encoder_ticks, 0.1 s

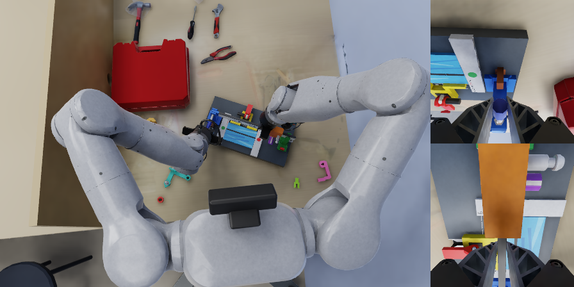R joints 32 -62 -72 -110 -82 -19 -8, 369 -154 97, 10 20 -98, -90 43 0, 8. L joints -12 -68 58 -120 56 25 -41, 393 34 91, 60 -29 -75, 41 91 -3, 14. Camera 22 50 1057, 30 -3 -95, -10 -99 0
2414,1338,1227,796,1110,1837,1959,8,1908,1271,2706,681,2685,2336,1584,14

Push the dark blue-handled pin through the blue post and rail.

2414,1338,1227,796,1110,1837,1959,0,1909,1271,2701,690,2680,2329,1591,0
